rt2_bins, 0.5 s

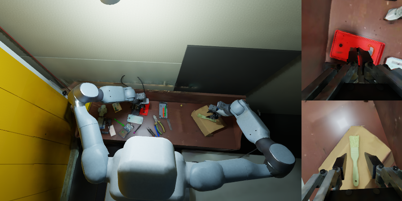R 407 -419 125, 10 33 -94, 96 -30 0, 38. L 469 66 43, 4 -34 -94, -99 -13 0, 5. Camera 35 -7 1331, 36 2 -93, 6 -100 0

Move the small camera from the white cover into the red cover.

0 128 128 128 128 128 128 159 129 126 109 128 128 129 255
